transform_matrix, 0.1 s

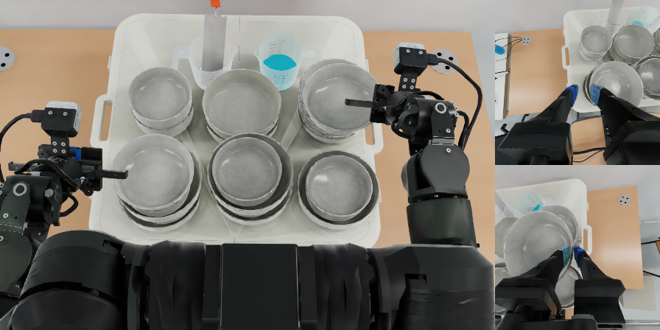R 407 -216 169, 64 10 -76, 0 -99 -13, 5. L 275 256 210, 67 -7 -74, -8 -100 2, 20. Camera -95 11 981, 42 0 -91, 1 -100 1
right matrix: 0.772 -0.005 0.636 0.407 -0.089 -0.991 0.101 -0.216 0.630 -0.135 -0.765 0.169; gripper: 0.005
left matrix: 0.738 -0.084 0.670 0.275 -0.050 -0.996 -0.070 0.256 0.673 0.018 -0.739 0.210; gripper: 0.020

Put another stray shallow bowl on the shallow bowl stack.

right matrix: 0.766 0.002 0.643 0.409 -0.090 -0.990 0.109 -0.215 0.637 -0.142 -0.758 0.169; gripper: 0.000
left matrix: 0.737 -0.084 0.670 0.275 -0.050 -0.996 -0.070 0.256 0.674 0.018 -0.739 0.210; gripper: 0.019
